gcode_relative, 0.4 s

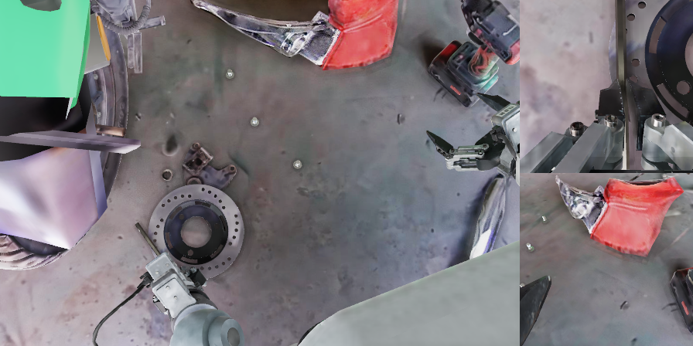R 311 -325 242, 80 23 -56, 28 -96 1, 101. L 265 188 16, 50 15 -85, 29 -96 0, 6. Camera 117 67 1201, 21 -8 -97, -35 -94 0

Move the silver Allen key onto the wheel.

T2 G91 G1 X-0.8 Y-0.7 Z32.2 A0.0 B0.0 C0.1 S0.0
